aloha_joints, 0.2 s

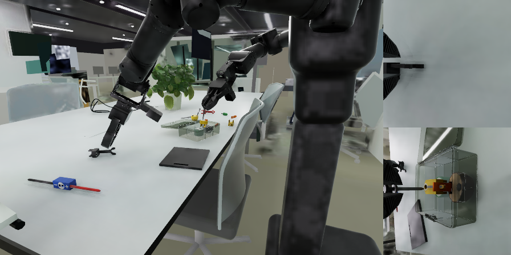R joints -87 -65 105 -126 111 -21 -5, 394 -55 126, 28 73 -62, -94 34 -1, 11. L joints -100 34 -129 -69 -26 -10 -44, 630 307 43, 43 21 -88, -44 90 0, 22. Camera 89 833 297, 38 -89 -28, -92 -39 -1
[-1.737, 0.601, -2.258, -1.203, -0.451, -0.183, -0.767, 0.23, -1.526, -1.130, 1.840, -2.206, 1.936, -0.372, -0.084, 0.11]

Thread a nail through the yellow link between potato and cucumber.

[-1.737, 0.601, -2.258, -1.203, -0.451, -0.183, -0.767, 0.24, -1.532, -1.113, 1.837, -2.196, 1.931, -0.387, -0.081, 0.00]
